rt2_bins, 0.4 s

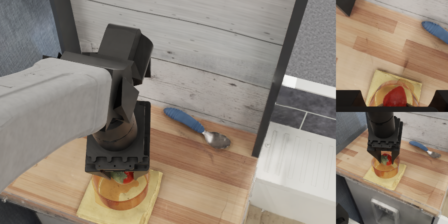R 260 29 49, 33 13 -94, 35 -94 -1, 33. Camera -7 -147 595, 58 22 -78, 36 -93 0

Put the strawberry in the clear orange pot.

0 128 128 127 128 129 128 176
